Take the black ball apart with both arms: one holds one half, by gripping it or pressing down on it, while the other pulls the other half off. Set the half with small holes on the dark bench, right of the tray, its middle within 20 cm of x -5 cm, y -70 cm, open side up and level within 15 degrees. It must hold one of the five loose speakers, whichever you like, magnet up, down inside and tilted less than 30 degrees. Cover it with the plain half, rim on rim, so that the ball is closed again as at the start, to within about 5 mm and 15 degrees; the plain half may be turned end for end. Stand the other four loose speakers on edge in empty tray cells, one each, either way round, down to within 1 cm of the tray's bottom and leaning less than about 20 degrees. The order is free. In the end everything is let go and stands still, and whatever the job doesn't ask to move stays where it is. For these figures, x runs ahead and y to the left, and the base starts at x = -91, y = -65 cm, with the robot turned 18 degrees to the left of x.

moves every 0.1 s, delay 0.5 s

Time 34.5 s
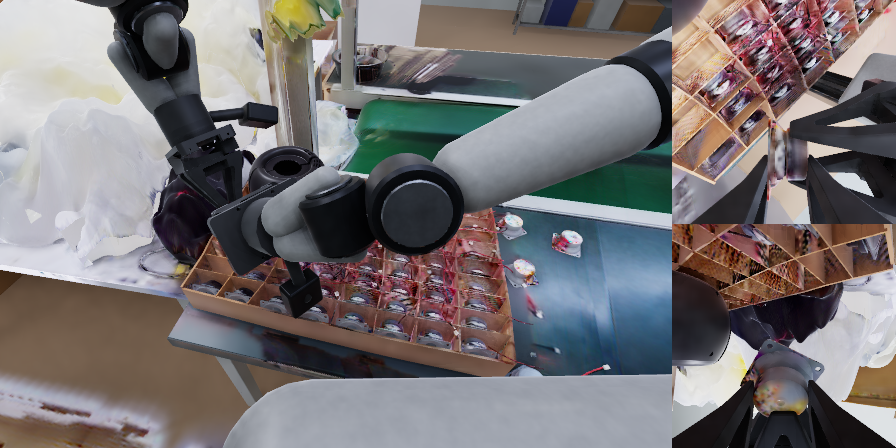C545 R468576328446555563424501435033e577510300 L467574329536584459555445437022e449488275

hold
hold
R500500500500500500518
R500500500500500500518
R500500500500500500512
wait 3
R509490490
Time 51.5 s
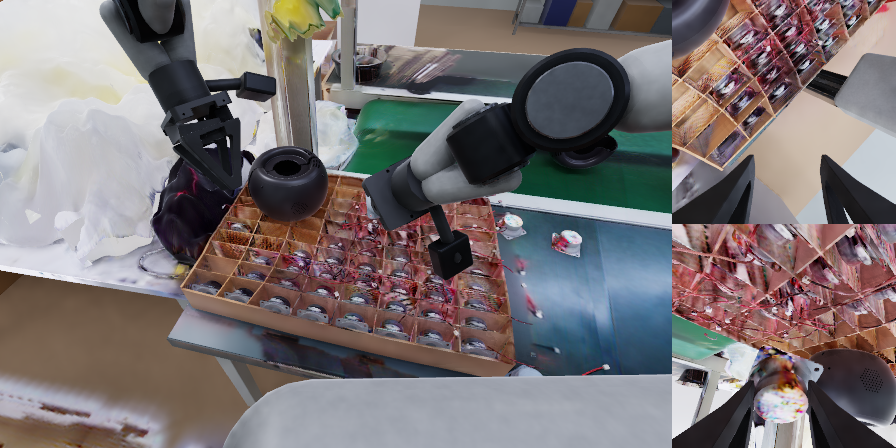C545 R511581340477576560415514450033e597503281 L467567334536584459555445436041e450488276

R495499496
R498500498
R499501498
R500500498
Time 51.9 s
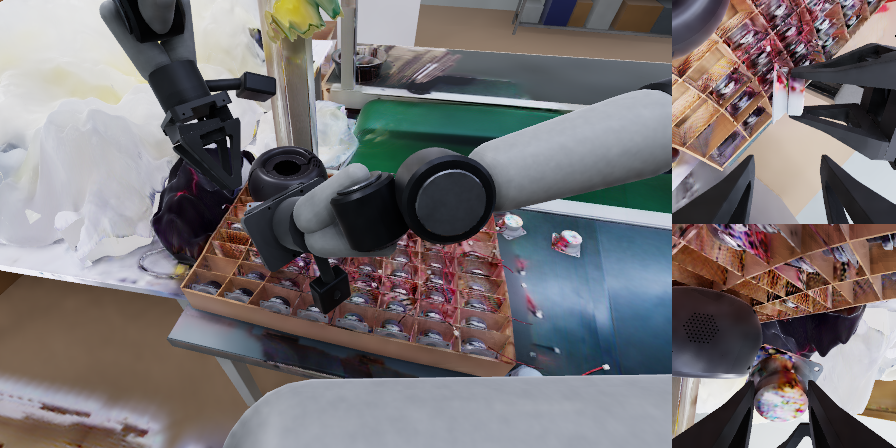C545 R474578330448558563423502436033e587518300 L467567334536584459555445436041e450488276

R499500497
hold
hold
hold
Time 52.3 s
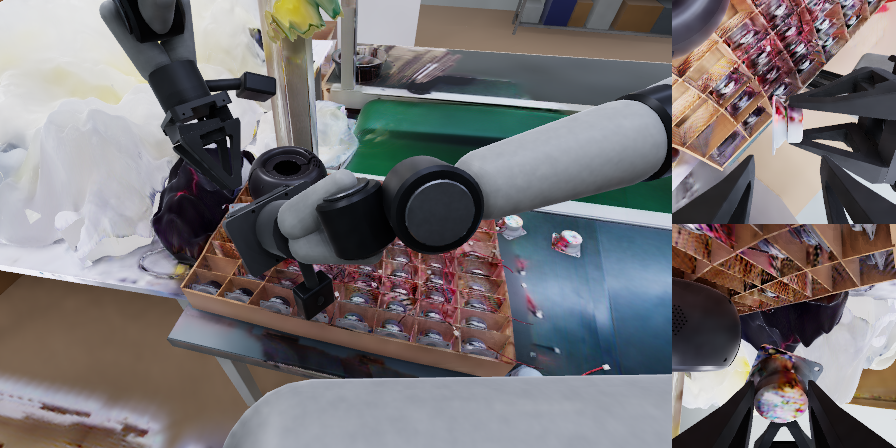C545 R471577328446556563424500435033e585520301 L467567334536584459555445436041e450488276

hold
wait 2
L504508496e498501500
L511523488e494503500
L513527484e493504500
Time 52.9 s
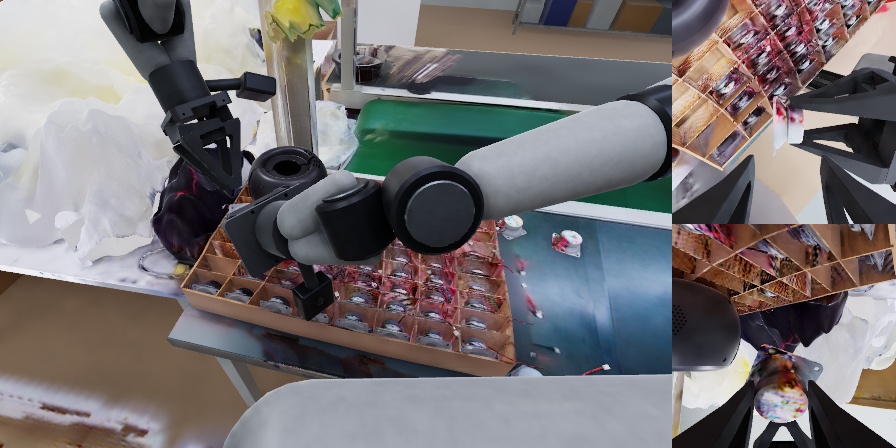C545 R471577328446556563424500435033e585521301 L467567334536584459555445436041e450488276

L506516490e495503500
L498505498
L498502500
L498502500
L498502500
L498502500
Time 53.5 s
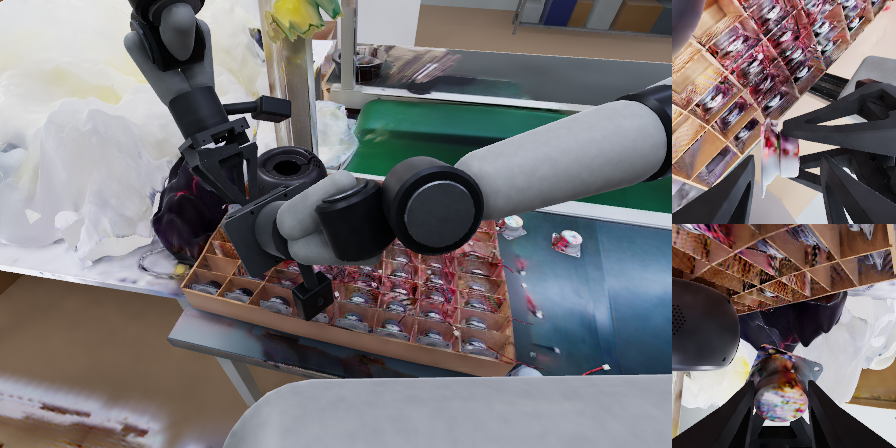C545 R471577328446556563424500435033e585521302 L471573330535584458554445436041e449489276

L498501500
hold
hold
hold
L500501500500501500469
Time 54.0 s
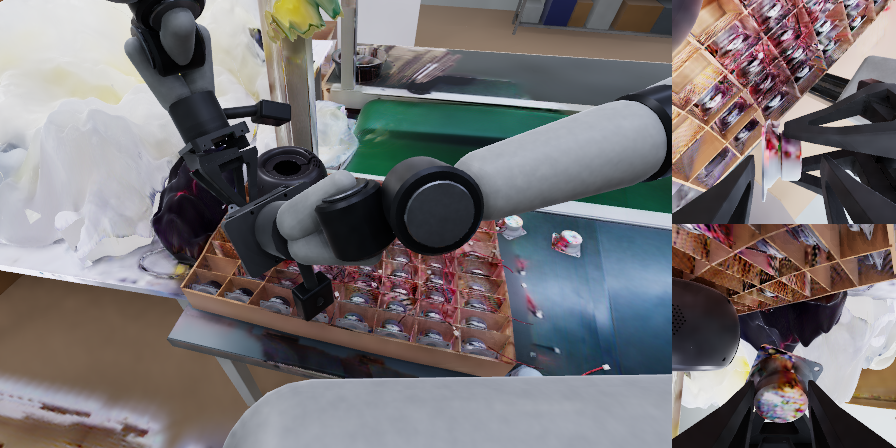C545 R471577328446556563424500435033e585521302 L471574330536584458554445436041e448489276

L500501500500501500469
L500500500500501500482
L501500499500500499488
L501500500500500499488
L501499500500500500488
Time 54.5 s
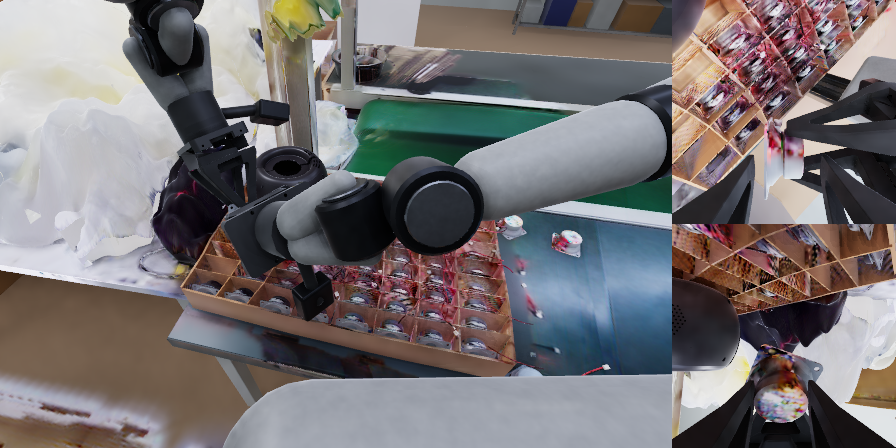C545 R471577328446556563424500435033e585521302 L471574330536584459555445436034e448489276

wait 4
R501500501500500500518
R501500501500500500518
R500500500500500500512
hold
hold
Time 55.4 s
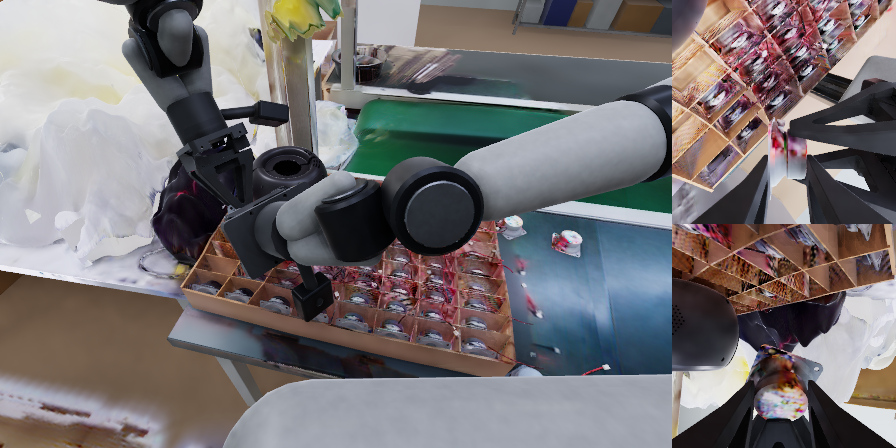C545 R471577328446556563424500435033e585521302 L471574330535584459555446436022e448489276

hold
R509490489
R518481479
R528478490495504497500
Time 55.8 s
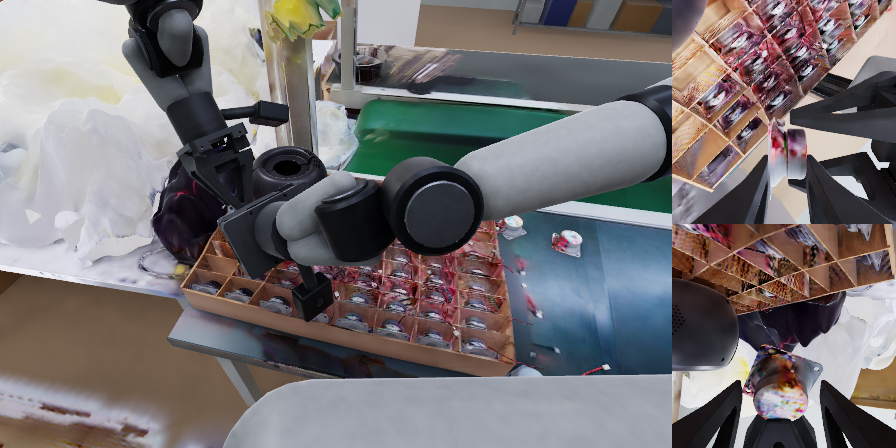C545 R471577328446556563424500435049e585520301 L471574330535584459555446436022e448489276

R535480508489509493500
R537477516489510493500e514460468
R536479511488509493500e510460467
R535477511488509493500
R534476514488510494500
R520487507493506496500
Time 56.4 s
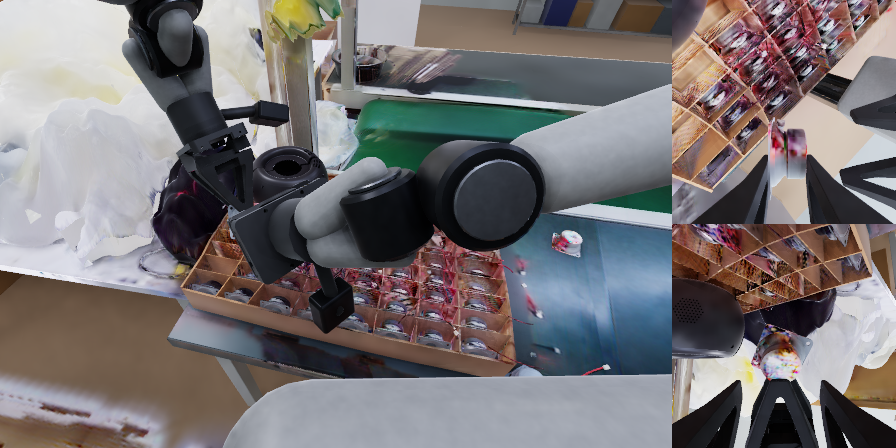C545 R478571323449561561423498437049e591514295 L471574330535584459555446436022e448489276

R506495503e499492493
R501501498
hold
hold
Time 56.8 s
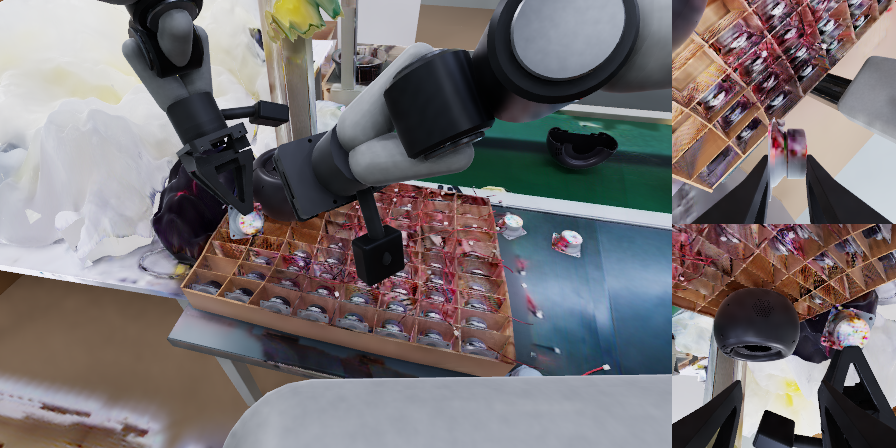C545 R493562328464576554414497448049e596502284 L471574330535584459555446436022e448489276

hold
L499503501501502499490e497502500
L497509503504507497490e490506500
L494517507508514495490e481512500
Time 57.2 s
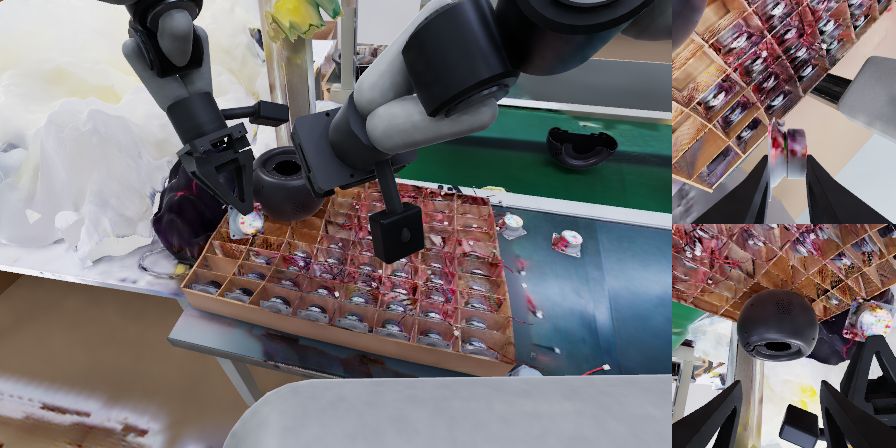C545 R497559330468578554412498452049e596498280 L471574330535584459555446436022e448489276

L488524510512518494490e473517499
L486526513515521492490e468521496
L485525515518522492490e466523492
L483522516521522493490e466524488
L480518514522522494490e468522484
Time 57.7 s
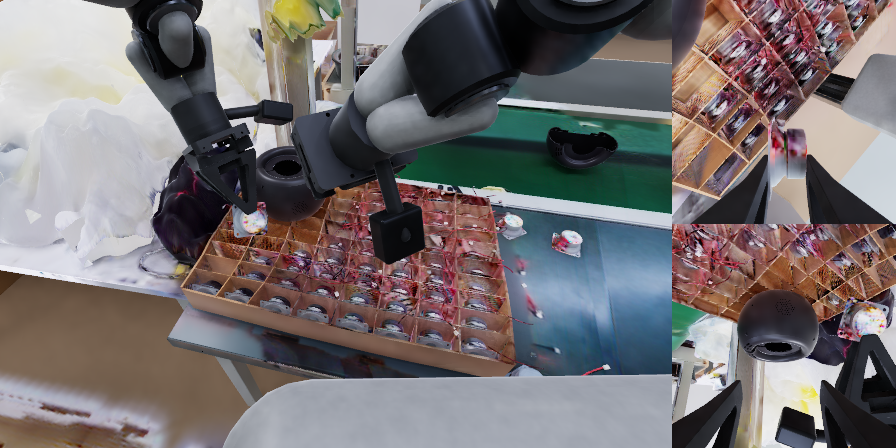C545 R497559330469579553412497452049e596498280 L471576331535584460548447430022e445491276

L478514511521520496490e472520481
L477511507519518499490e477516481
L479509503516515500490e482512483
L482507500511512501490e488509486
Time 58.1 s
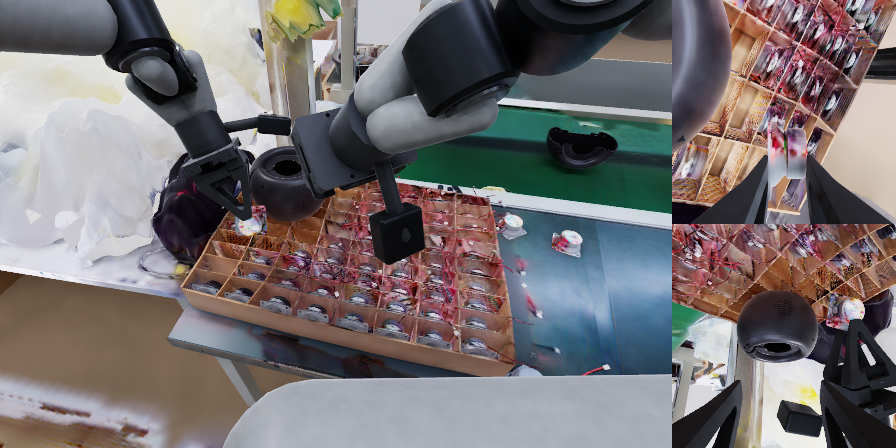C545 R497560329468579553412497452049e596498280 L468584338533590471516464408022e434498274

L488505498506507501490e493505491
L495503498503503501490e497502496
L499502499
hold
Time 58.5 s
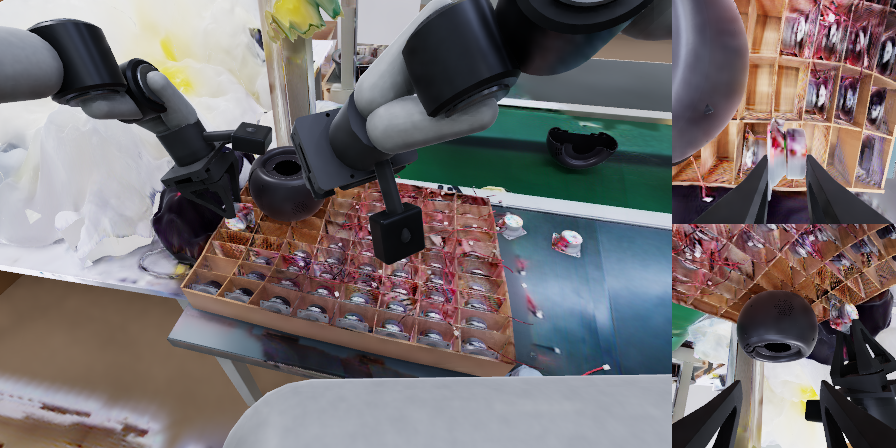C545 R497560329468579553412497452049e596498280 L460587344531594489486493401022e423506268

hold
hold
hold
hold
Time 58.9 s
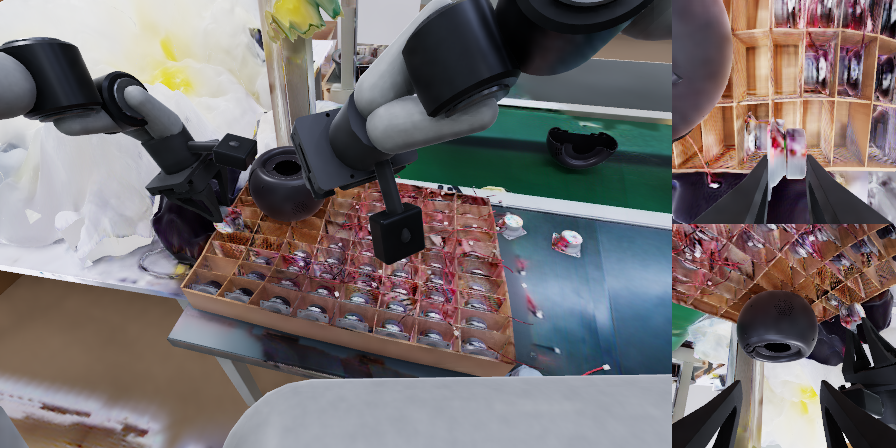C545 R497560329468579553412497452049e596498280 L457589343530595494478501402022e421508264

hold
R505501506499501500500e502502501
R519503522497505499500e507508502
R541508542493511499500e513517503
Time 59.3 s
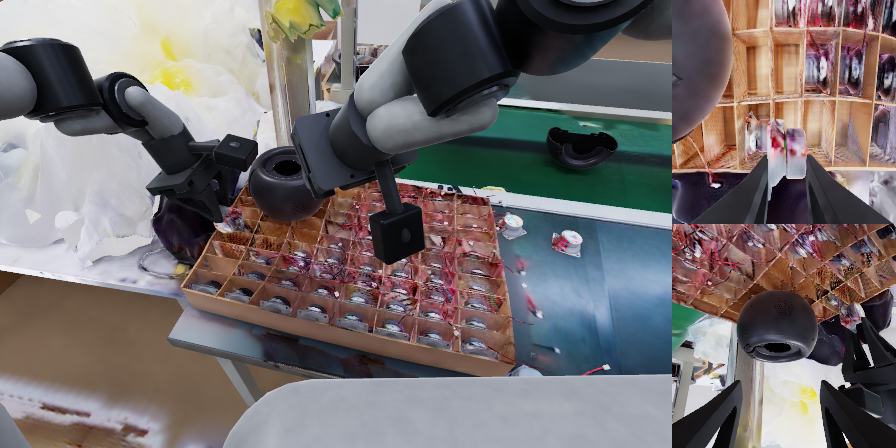C545 R497560329468579553412497452049e596498280 L457589343530595494478501403022e420508264

R567517558490518498500e520524502
R591530560486521497500e523529500
R610543551481523496500e524532498
R625553536478525495500e524533495
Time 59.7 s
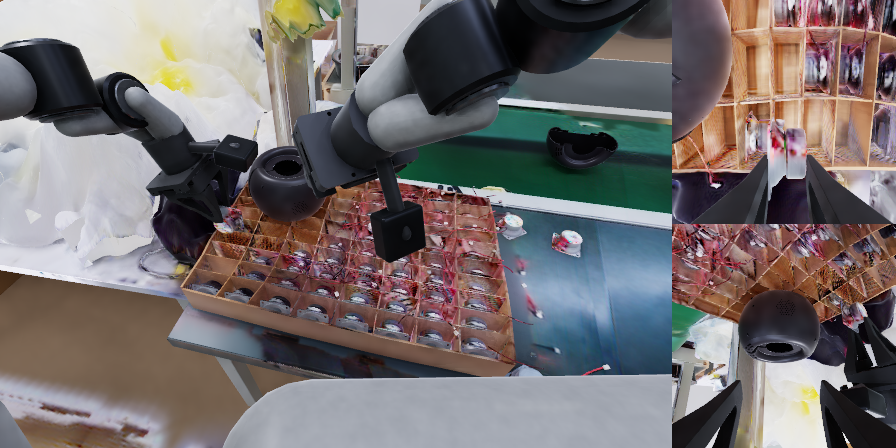C545 R497560330469579553412497452049e596498280 L457589343529595494477501403022e420508264

R631560514477524495500e523533492
R627562492476521496500e521530489
R616559476477519497500e517525488
R596549467481516498500e514520489
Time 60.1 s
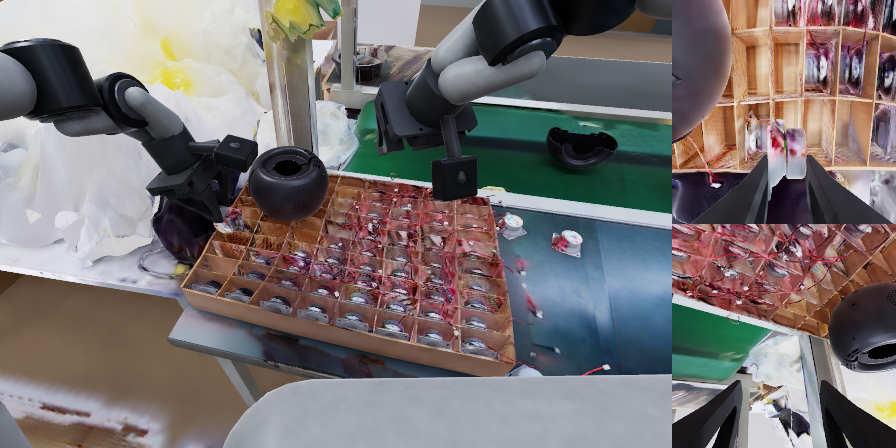C545 R526567353482588545404493474049e604508281 L457589343529595494477501403022e420508264

R571535467485511498500e510514490
R543521477491506498500e506508494
R517509490496503499500e502503498
R504501498
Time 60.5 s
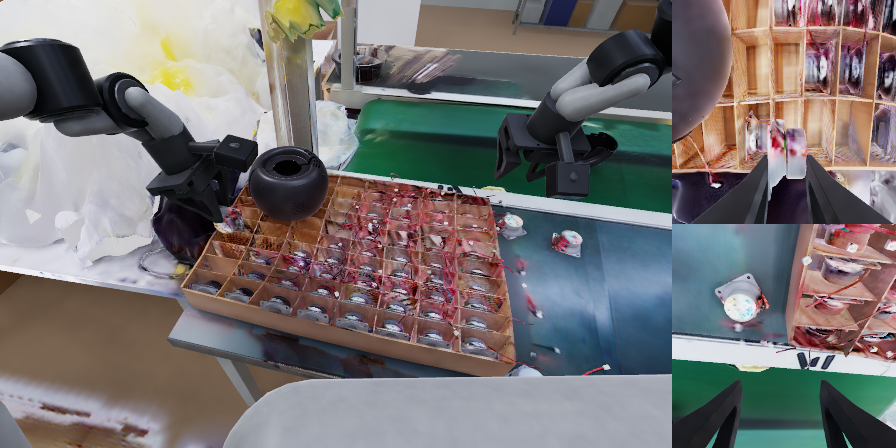C545 R577588359497598518400495508049e612520278 L457589343529595494477501403022e420508264

hold
hold
hold
hold
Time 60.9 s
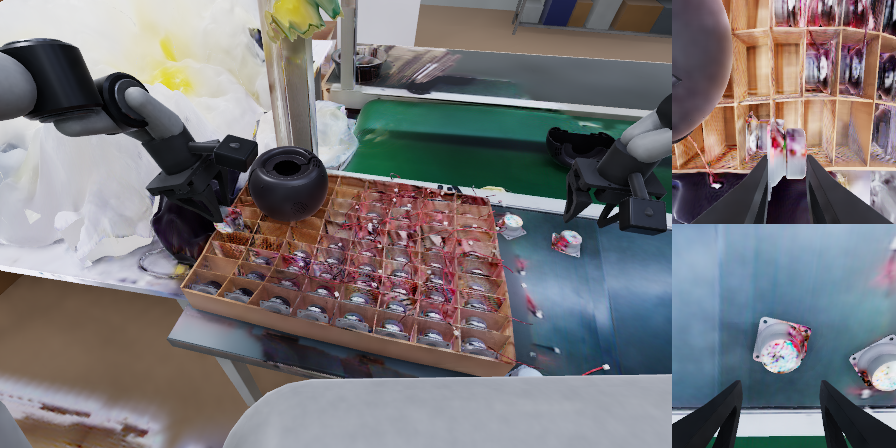C545 R602601349500600501403500523049e616525275 L457589343529595494477501403022e420508264

hold
hold
hold
R500507501501497500500e501505501
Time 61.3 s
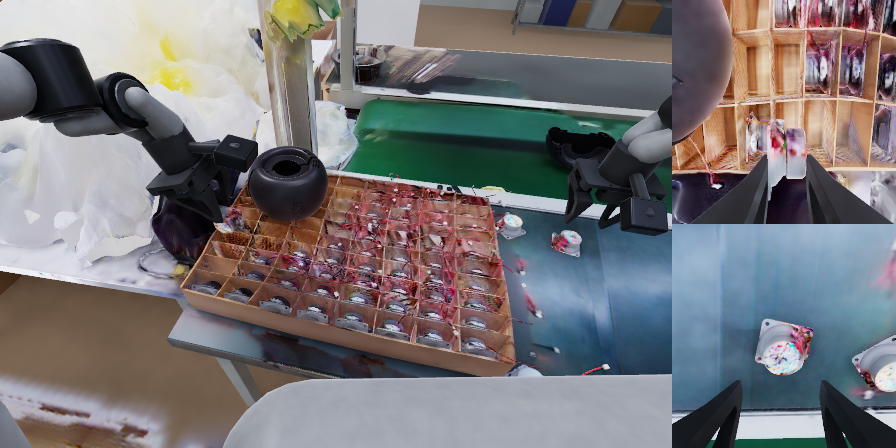C545 R602601349499600500403499523049e616525275 L457589343529595494477501403022e420508264

R499522503501493500500e501516506
R496536502499491501500e500526510
R493536497498493501500e500525509
R495521497499497501500e500513503
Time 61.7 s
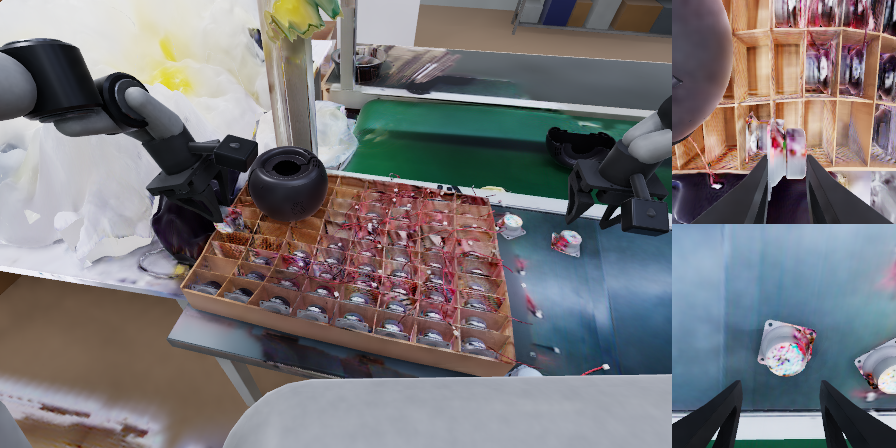C545 R602601349500600500403500523049e616526275 L457589343529595494477501403022e420508264

R499505499
R500499502
hold
hold
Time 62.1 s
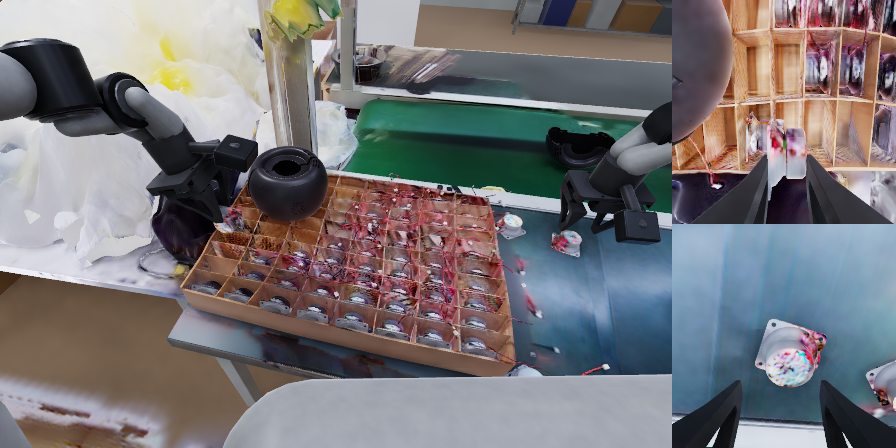C545 R603609350502600501401502514049e616530277 L457589343529595494477501403022e420508264

hold
L499504499
L499509498
L499511496
L500511496
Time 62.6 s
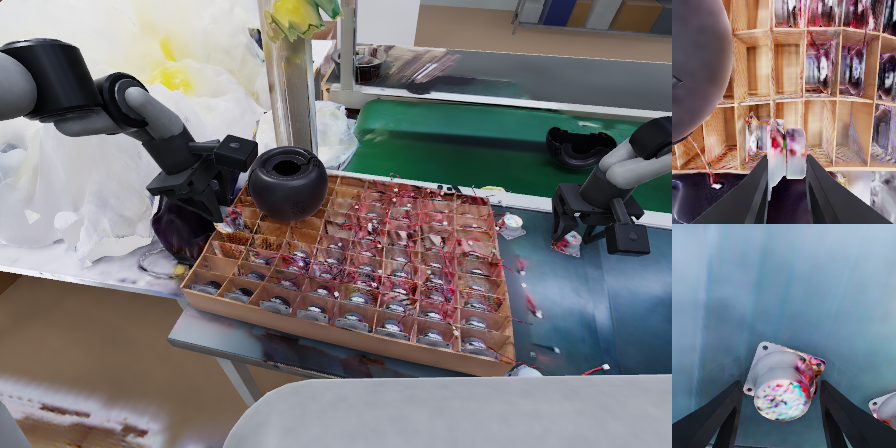C545 R602612349501600500401501512049e616533278 L457589343529595494477501403022e420508264

L500510496
L500506497
L501503500
L502501504
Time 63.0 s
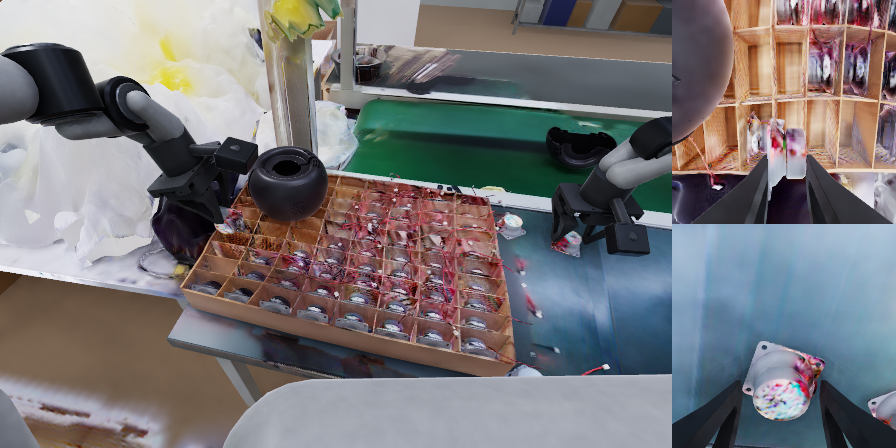C545 R602612349501600500401501512049e616533278 L456590343530595495477502403022e420508264

L501501503
L500503502
L499505501
L499506501
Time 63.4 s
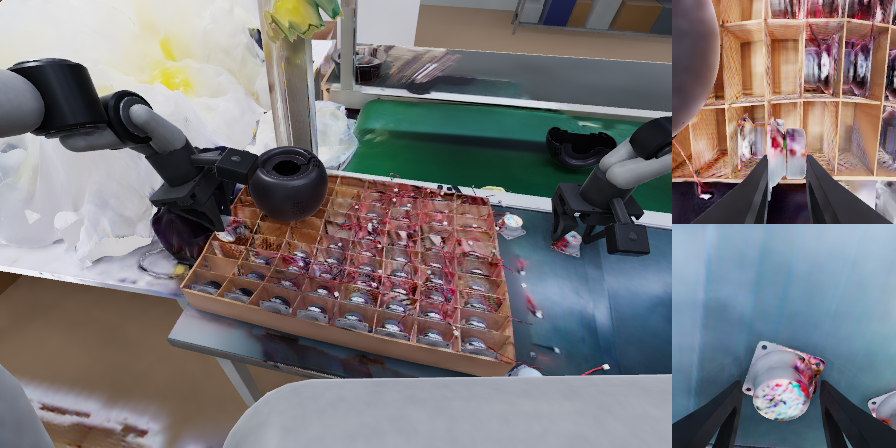C545 R602612349501600500401501512049e616533278 L456593343530595495477502403022e420509264

L500506501
L499506501
L499506500
L499507500
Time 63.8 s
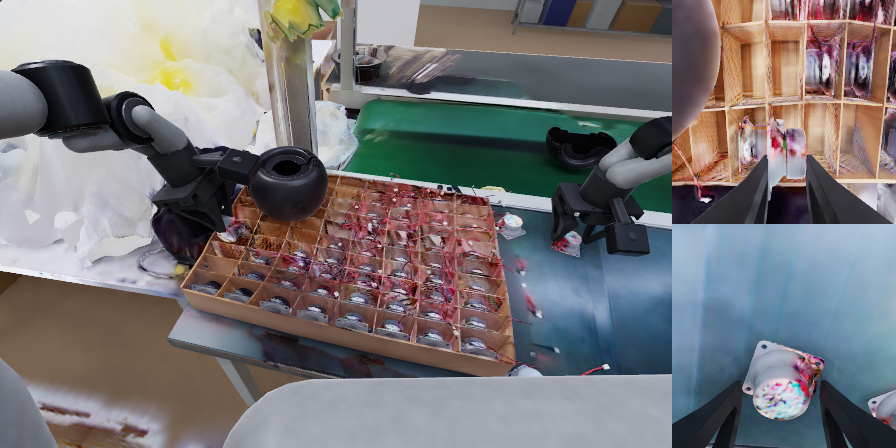C545 R602612350501600500401501512049e616533278 L457594343530595495477502403022e420509265

L499507500
L500507500
L499507500
L499506500
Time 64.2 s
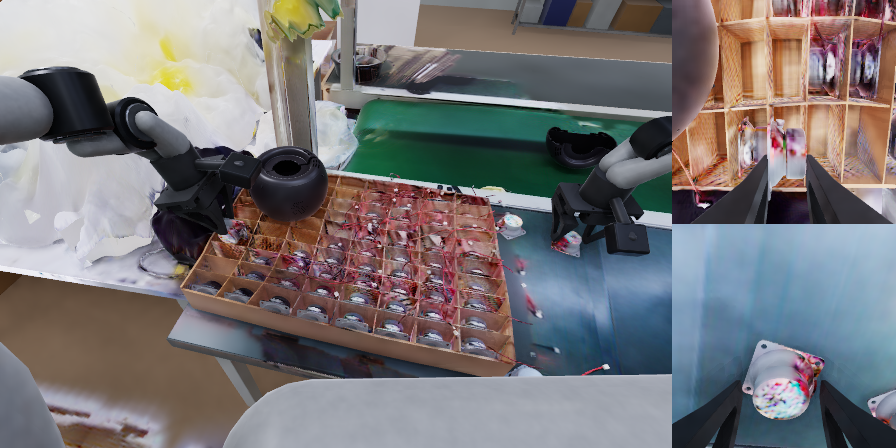C545 R602612350501600501401501512049e616533278 L457596343530595495477502403022e420510266

L499506500
L499505500
L499503500
L499502500
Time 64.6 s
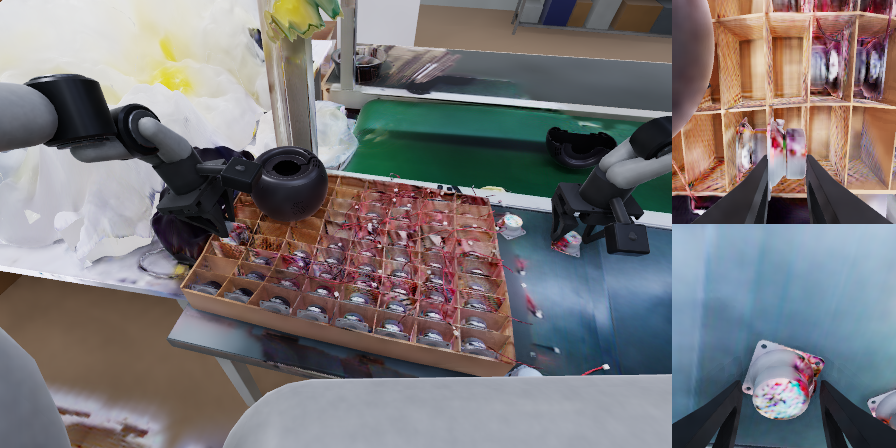C545 R602612350501600501401501512049e616533278 L457597343530595495477502403022e420511266

hold
hold
hold
hold
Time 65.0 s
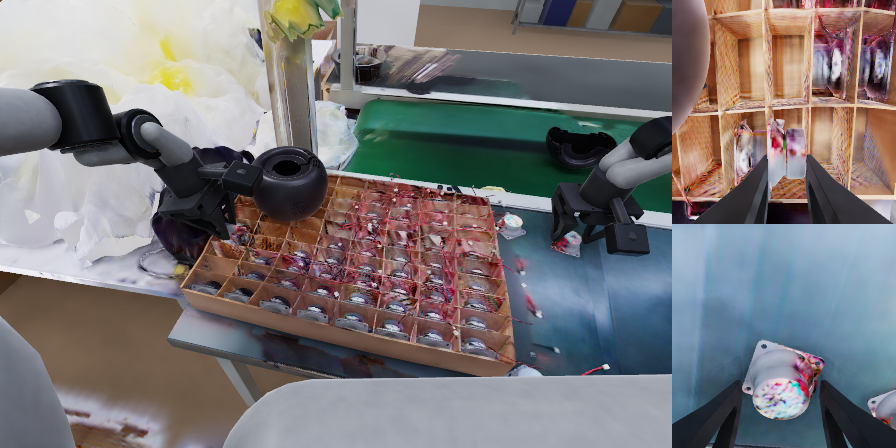C545 R602612350501600501401501512049e616533278 L457599343530595495477502403022e420511267

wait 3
R500500500499500500473 L500500500499500500514
R500500500499500500473 L500500500500500500514
R500499500500500500486 L500500500500500500511
R498500499500499501490
R499501499499499500490
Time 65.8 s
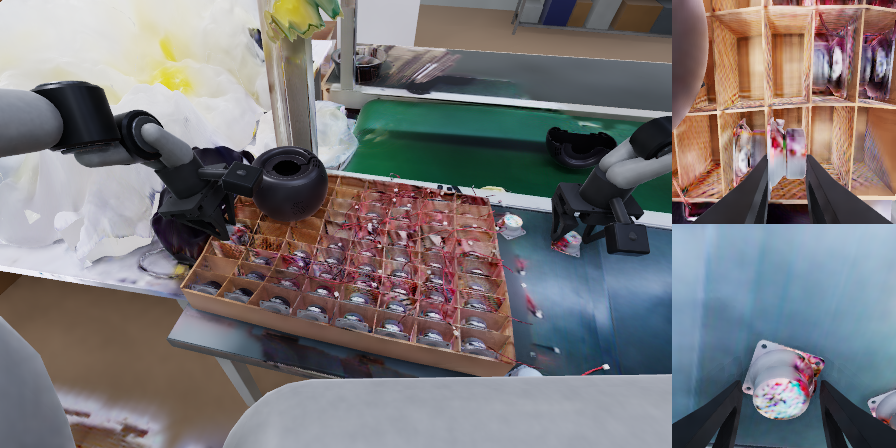C545 R602612350501600501401501512049e616533278 L456599343530595495477502403022e420511267

R500500500500500500490
hold
R500487499 L500492499
R500473499 L500485499
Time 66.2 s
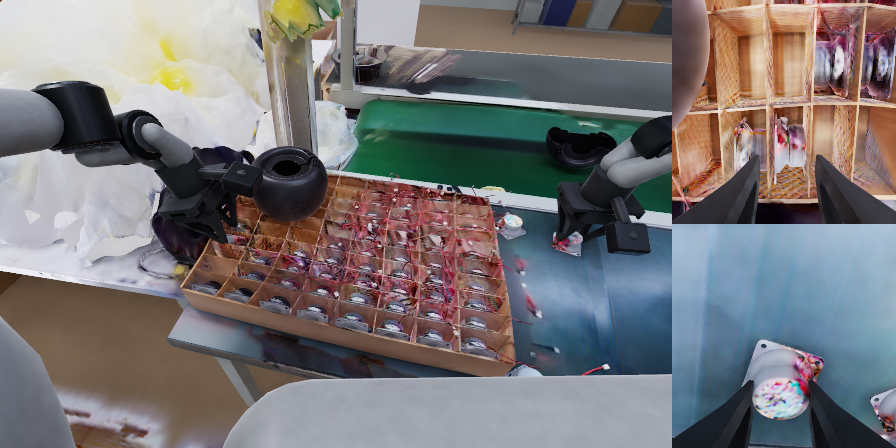C545 R602612350501600501401501512033e616533278 L456599343529595495477502403034e420511267

R490469498504497500490 L501481500495494501500
R482474497508494500490 L501478500491487502500
R475482493508492500490 L504478499489486502507
R476484492507493500490 L510478496489487502507
